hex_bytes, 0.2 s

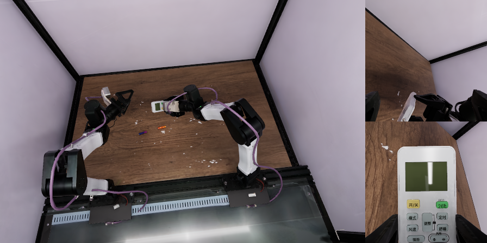R -103 817 536, -85 42 30, -6 -66 75, 53. L -263 711 517, 57 13 81, 41 -90 -14, 86. Camera 921, -2 88 48, 100 2 0

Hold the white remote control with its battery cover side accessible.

8457E676A7568AF64FDF06C27CE82574E6A66E71E0
